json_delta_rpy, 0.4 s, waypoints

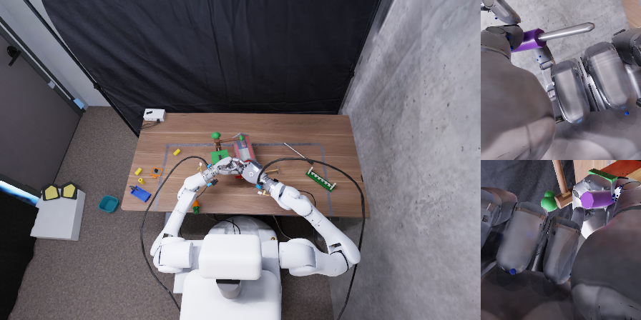R 429 -42 315, 70 5 -72, -51 -66 -55, 35, tips -59 -140 235, -56 -186 235, -28 -145 135, -6 -146 132, 13 -153 122. L 437 -26 292, -45 -89 0, 86 -43 -26, 13, tips -66 156 214, -66 177 216, -37 152 123, -16 154 122, 3 162 113. Camera -103 -32 1455, 46 2 -89, 1 -100 -2

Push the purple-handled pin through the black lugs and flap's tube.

{"right": {"position": {"x": 4.0, "y": 6.0, "z": -6.0}, "rotation": {"roll": 0.4, "pitch": -0.6, "yaw": -0.4}}, "left": {"position": {"x": -0.8, "y": -0.7, "z": 0.6}, "rotation": {"roll": -0.2, "pitch": 0.2, "yaw": 0.1}, "grip": 0.00, "index": {"index_x": 0.1, "index_y": -0.1, "index_z": 0.0}, "ring": {"ring_x": 0.0, "ring_y": 0.1, "ring_z": -0.1}}}
